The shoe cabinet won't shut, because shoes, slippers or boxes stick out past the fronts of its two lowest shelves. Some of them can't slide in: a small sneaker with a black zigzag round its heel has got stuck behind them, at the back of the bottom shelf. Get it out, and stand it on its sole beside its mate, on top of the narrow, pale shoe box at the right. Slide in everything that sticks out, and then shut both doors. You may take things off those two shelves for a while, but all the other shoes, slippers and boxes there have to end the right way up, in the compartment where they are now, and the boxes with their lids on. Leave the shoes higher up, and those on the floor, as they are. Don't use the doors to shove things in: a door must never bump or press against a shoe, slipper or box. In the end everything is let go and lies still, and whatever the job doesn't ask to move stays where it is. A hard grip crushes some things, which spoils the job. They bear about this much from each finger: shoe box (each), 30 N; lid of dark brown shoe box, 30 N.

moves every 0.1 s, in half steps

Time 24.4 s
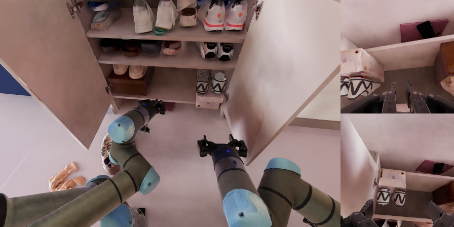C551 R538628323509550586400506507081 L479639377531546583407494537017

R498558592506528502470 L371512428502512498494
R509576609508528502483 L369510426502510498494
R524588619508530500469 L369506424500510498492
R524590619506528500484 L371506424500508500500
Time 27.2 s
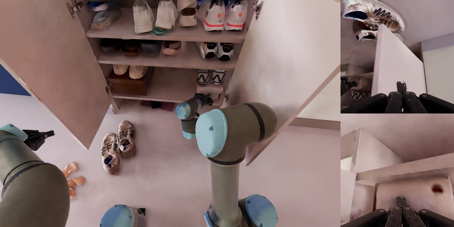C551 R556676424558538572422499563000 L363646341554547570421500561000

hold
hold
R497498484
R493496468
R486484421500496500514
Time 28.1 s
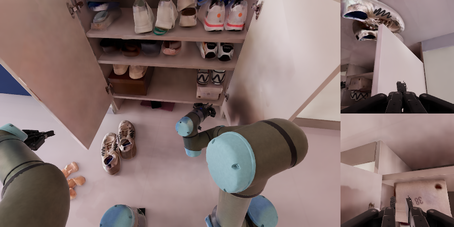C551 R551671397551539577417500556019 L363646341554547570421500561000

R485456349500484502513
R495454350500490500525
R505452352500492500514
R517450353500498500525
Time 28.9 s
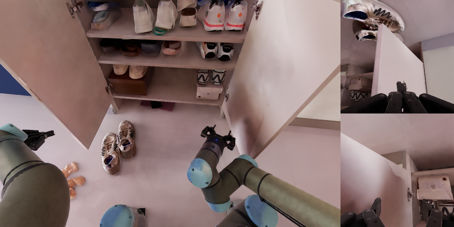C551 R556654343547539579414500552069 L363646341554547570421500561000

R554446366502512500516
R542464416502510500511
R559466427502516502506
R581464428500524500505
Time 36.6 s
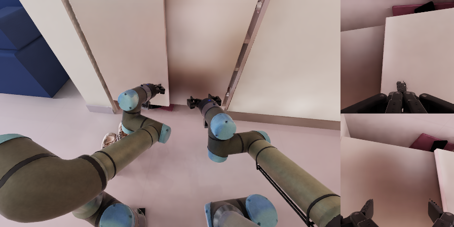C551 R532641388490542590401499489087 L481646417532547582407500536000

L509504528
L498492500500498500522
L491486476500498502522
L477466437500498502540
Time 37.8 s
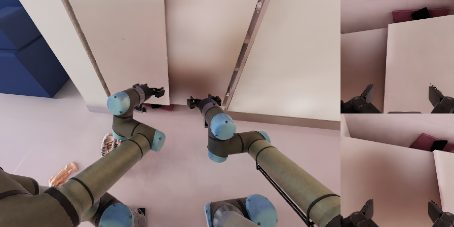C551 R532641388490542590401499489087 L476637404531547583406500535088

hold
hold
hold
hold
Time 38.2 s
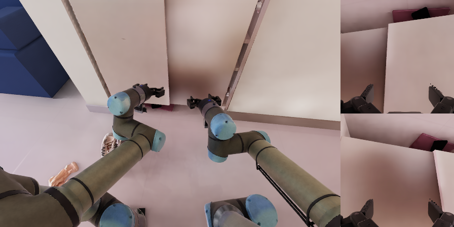C551 R532641388490542590401499489087 L476637404531547583406500535088

hold
hold
hold
hold
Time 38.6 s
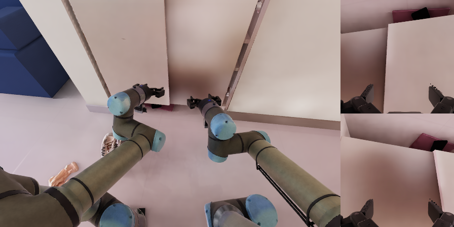C551 R532641388490542590401499489087 L476637404531547583406500535088

hold
hold
hold
hold
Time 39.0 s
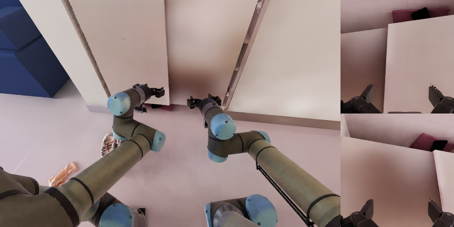C551 R532641388490542590401499489087 L476637404531547583406500535088

done
